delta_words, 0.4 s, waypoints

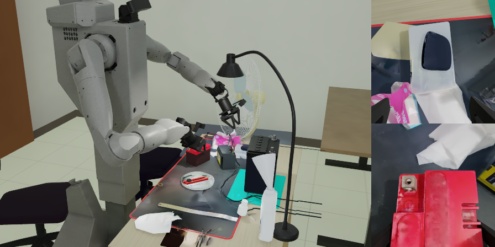R 65 827 1892, 44 75 49, 74 1 -67, 70. L 259 730 1985, 48 84 -25, -45 -1 -89, 75. Camera 896, 0 34 94, 100 0 0

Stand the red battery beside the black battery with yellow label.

R right 10 near 2 cw 1 tipright 2 open 20 L left 2 down 2 near 1 tipaway 0 open 1
